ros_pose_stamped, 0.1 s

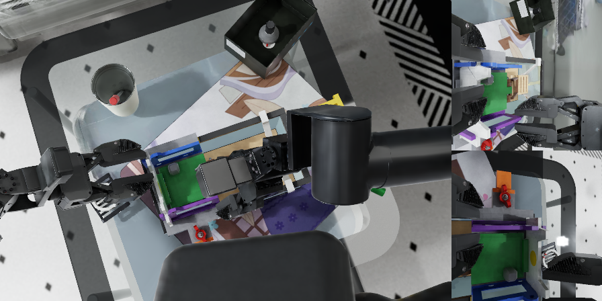R 259 -15 169, -1 49 -87, 100 0 -1, 20. L 354 94 183, 0 -87 -50, -100 -1 3, 32. Camera 130 16 1174, 20 -7 -98, -33 -94 0
right_pose: {position: {x: 0.2588, y: -0.0151, z: 0.1689}, orientation: {x: -0.684, y: -0.685, z: -0.176, w: 0.181}}
right_gripper: {position: 0.0201}
left_pose: {position: {x: 0.3542, y: 0.0942, z: 0.1834}, orientation: {x: 0.621, y: -0.603, z: 0.347, w: 0.361}}
left_gripper: {position: 0.0316}

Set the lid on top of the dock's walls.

right_pose: {position: {x: 0.2590, y: -0.0125, z: 0.1702}, orientation: {x: -0.682, y: -0.686, z: -0.179, w: 0.181}}
right_gripper: {position: 0.0200}
left_pose: {position: {x: 0.3540, y: 0.0945, z: 0.1833}, orientation: {x: 0.621, y: -0.603, z: 0.347, w: 0.361}}
left_gripper: {position: 0.0321}
